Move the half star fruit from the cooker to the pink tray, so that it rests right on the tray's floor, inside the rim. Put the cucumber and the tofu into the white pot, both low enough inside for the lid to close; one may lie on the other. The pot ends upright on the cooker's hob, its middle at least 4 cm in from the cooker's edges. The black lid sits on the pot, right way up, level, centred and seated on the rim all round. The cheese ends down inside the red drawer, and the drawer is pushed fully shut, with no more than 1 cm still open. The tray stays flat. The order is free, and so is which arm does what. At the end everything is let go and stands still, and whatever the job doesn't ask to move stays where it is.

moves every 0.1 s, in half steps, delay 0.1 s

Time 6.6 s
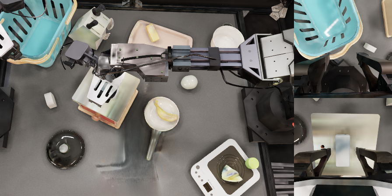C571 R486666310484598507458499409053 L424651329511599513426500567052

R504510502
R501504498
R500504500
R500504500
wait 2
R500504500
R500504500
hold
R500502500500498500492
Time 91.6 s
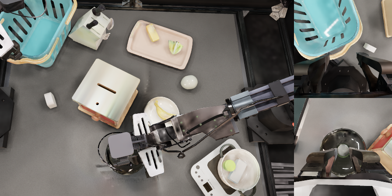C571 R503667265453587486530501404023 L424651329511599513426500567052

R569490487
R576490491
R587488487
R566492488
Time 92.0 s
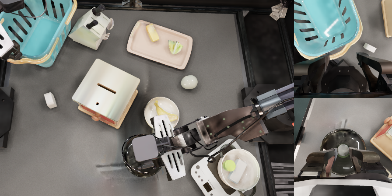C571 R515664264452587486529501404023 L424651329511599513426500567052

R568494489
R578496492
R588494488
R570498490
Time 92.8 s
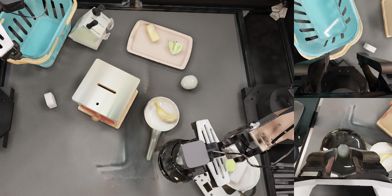C571 R539659260451586485529500404023 L424651329511599513426500567052

R570506494
R578504496
R589502492
R566508497
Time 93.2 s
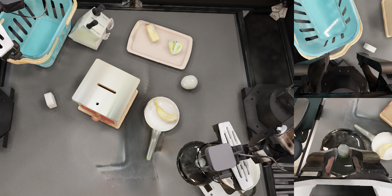C571 R551657259451586485529500404023 L424651329511599513426500567052

R566508497504498497490
R574508499
R588506494504496496490
R566510497504496496490
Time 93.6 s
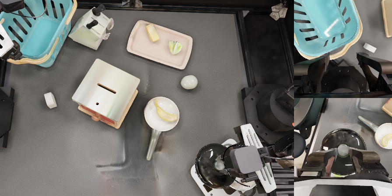C571 R562655257451586484529499404023 L424651329511599513426500567052

R565514499505498498490
R566520502505500498490
R568520498507496499490
R557520502507496499490
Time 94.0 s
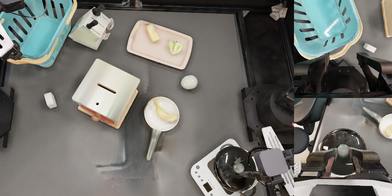C571 R574654256451586483529498404023 L424651329511599513426500567052

R538518503507498499490
R524528505507498499490
R517536506507500499490
R513538506507500499490
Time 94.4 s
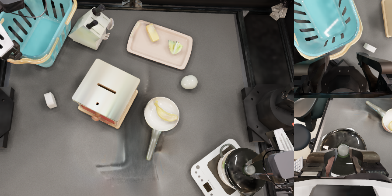C571 R580655255451586483530498404023 L424651329511599513426500567052

R512536504507498499490
R510534503507498499490
R511536505507498499490
R511534505507498499490
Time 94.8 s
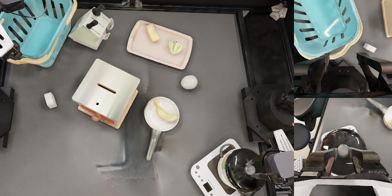C571 R582658255451585483529497404023 L424651329511599513426500567052

R509534504509498500490
R506528505509496500490
R504524506509498500490
R502520505507498499490
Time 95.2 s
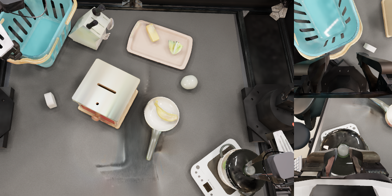C571 R583660255451585483529498404023 L424651329511599513426500567052

R504520506507498499490
R503520508508498497490
R503518508508498497490
R502514505507498499490
R501510503
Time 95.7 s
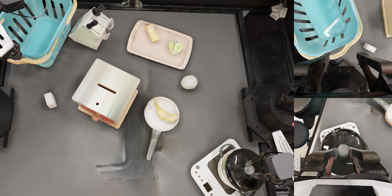C571 R583662255452586484530499405023 L424651329511599513426500567052

R501506503
hold
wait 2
R500506500
R498510499
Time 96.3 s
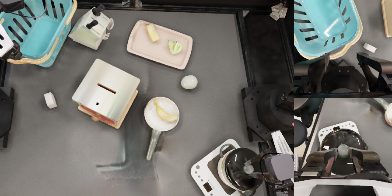C571 R583663256452586486530501405023 L424651329511599513426500567052

R500510500
R498510499
R498512499
R498516499
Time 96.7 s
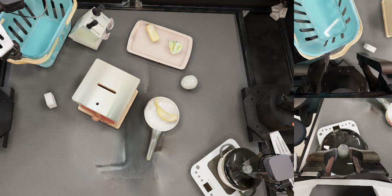C571 R583665256452587486531502405023 L424651329511599513426500567052

R498516499
R498510499
R500504500
R498502499
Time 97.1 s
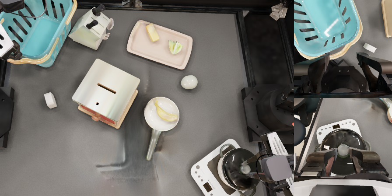C571 R583667256452586486531502405023 L424651329511599513426500567052

hold
hold
hold
hold
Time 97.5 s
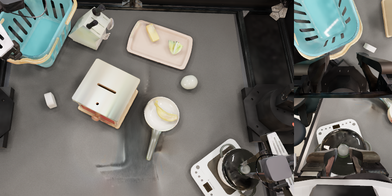C571 R583667255452586486531502405023 L424651329511599513426500567052

R499500502498502499515 L515506487503498499494
R499500502500502500516 L532510471504496497494
R500500500498500499513 L551514456504496496500
L557518448506494496500
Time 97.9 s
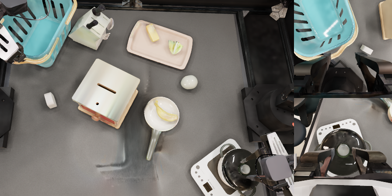C571 R583667255452586486531501405037 L428651327512598515423500564046

L560520447507494495500
L539518461
R499482502 L537516465505498498500
R498470504 L544518461507492499500
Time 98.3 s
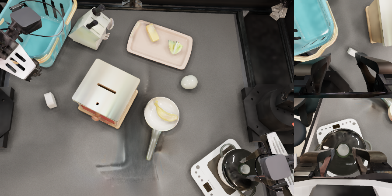C571 R583667256452587485531501405037 L438653319516597519421501561046

R497460505500502500500 L557520448508494497500
R495464497 L538516463507498499500
R490462520498506495500 L541510467508496497500
R485458544500510491500 L552510463509492495500
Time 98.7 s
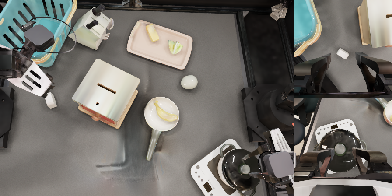C571 R584663258453587487531502405037 L446657311516596523418500557046

R480452564502514487500 L564512451510494494500
R485464544500512491500 L546506465507498495500
R485470544498512490500 L545506467509498495500
R485474553500510487500 L553508466509492495500
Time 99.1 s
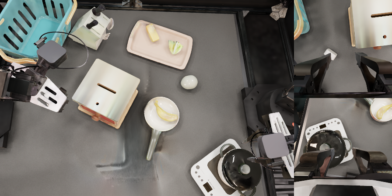C571 R581658268459591492524503403037 L454659304517594528415500553046

R479472570501514485500 L562510452510494494500
R482476549498512490500 L546504465507496495500
R485478548498512490500 L546510469507496495500
R482476554497510487500 L551520469509494495500
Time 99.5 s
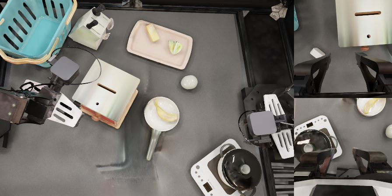C571 R579656279466594497518503402037 L463662297518593533413500548046

R478474567498516486500 L556526463509494495500
R481476551498514490500 L545518471507496495500
R483480539499510493500 L534520486504498496500
R484482532499506493500 L527524495504498496500
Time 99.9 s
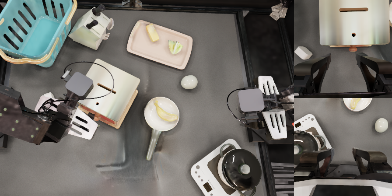C571 R577654290474597499511502401037 L471667292518591537411499545046

R483482534497508492500 L523524498
R486484529498506495500 L519518498
R487484522497506496500 L517514497
R488486514 L513510500504500497500
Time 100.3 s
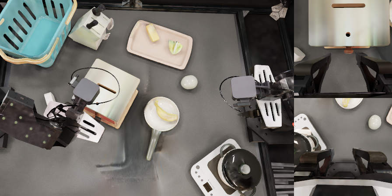C571 R576653296480598500508502400037 L475672291518591538410499544046

R488486512498502499500 L513508502
R488488512499502497500 L512504499
R488486512 L512504499
R488488512499502497500 L512504499502500496500
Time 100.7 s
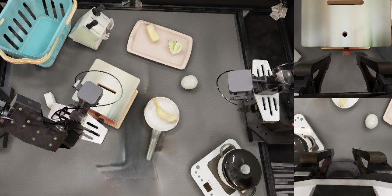C571 R576652299482598501506502400037 L476675291518590539410499543046

R489488508 L509500500
R490488502 L506496501
R490490497 L504492500
R491490496 L504490500
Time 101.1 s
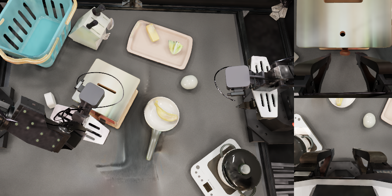C571 R575652301484599501505502400037 L477677291518590539410499543046

R491490496 L503492499
R491490496 L503492499
R493492496 L503492499
R496494498 L502492501
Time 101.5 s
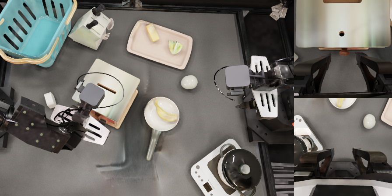C571 R574651301483599501505501400037 L477677291519590540410499543046

R500498500 L502494501
L502494501
hold
hold
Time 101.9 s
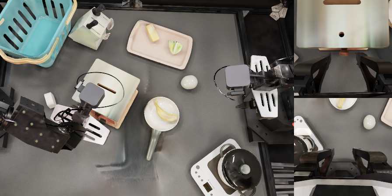C571 R574650301483598500505501400037 L477676291519590540410500543046

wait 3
L502506501
L504512502
L505520503
L505526503
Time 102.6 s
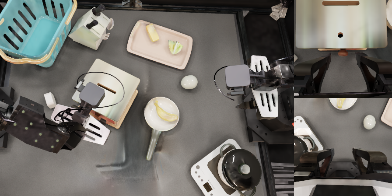C571 R574650301483598500505501400037 L478676291520590540410501544046

L503530504500500500500
L502522505
L498522508
L493526510
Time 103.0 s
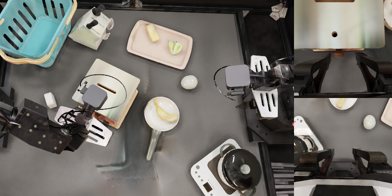C571 R574650301483598500505501400037 L480678290523589539411503545046

L492530512
L493532514
L490528515
L488520514
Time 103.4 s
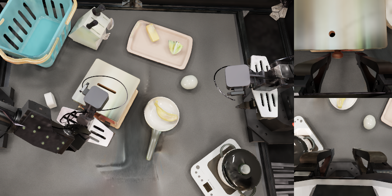C571 R574650301483598500505501400038 L481681291523589539411503545046

L488516510
L488516510
L488514510
L488514510
L492510507
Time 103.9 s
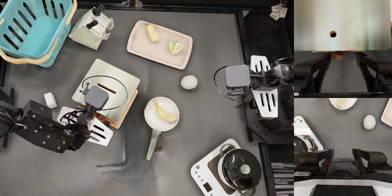C571 R574650301483598500505501400038 L480682291522589539411502545046

L495508506
L496504503
hold
hold
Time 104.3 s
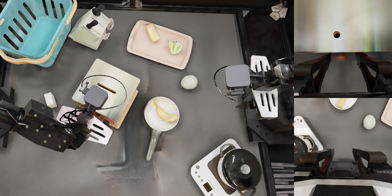C571 R574650301483598500505501400038 L479683292520590540410501544046

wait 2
L501500498500502500493
L500500500500500500493
L500500500500500500486
L500498500500500500486
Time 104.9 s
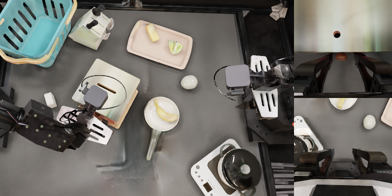C571 R574650301483598500505501400038 L479683292521590539410501544037

L500500500500500500486
L500500500500500500486
L503500499500502500486
L501500498500502500486
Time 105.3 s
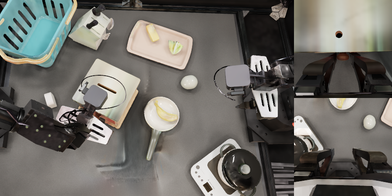C571 R574650301483598500505501400038 L479683292520590540410501544023

L503500499500500500493
L501500498500500500493
L503498499500500500493
hold
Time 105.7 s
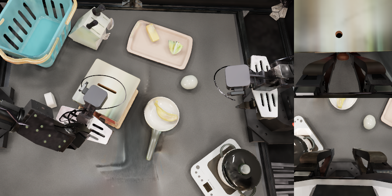C571 R574650301483598500505501400038 L479683292520590540410501544023

hold
hold
L504498497
L503498499
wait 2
L492498480
L483500463
L472500439
L467502426
L465510431501502503490
L474510454501502507490
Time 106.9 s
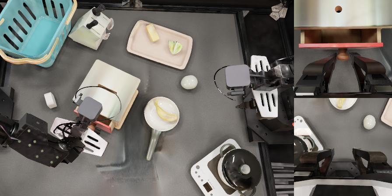C571 R574650301483598500505501400038 L476683283520589540410501543023

L477510460501502507490
L477506462
L474502463499502502490
L476498468
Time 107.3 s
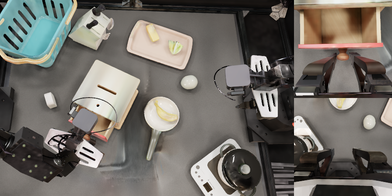C571 R574650301483598500505501400038 L473683277518589541410499543023

L479494474499498502490
L483494476501496503490
L485494481
L487500480499498502490
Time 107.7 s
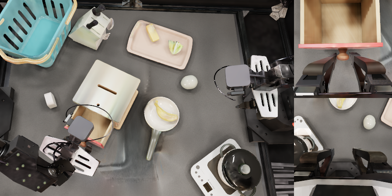C571 R574650301483598500505501400038 L471683272517590540410498543023

L491508482496500498490
L495510484
L495508488
L494508490
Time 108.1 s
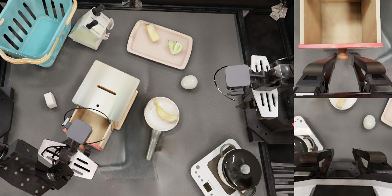C571 R574650301483598500505501400038 L470683271517590540409499542023

L493506492
L495504493
L495504493
L492506494
L494504495
L497502496
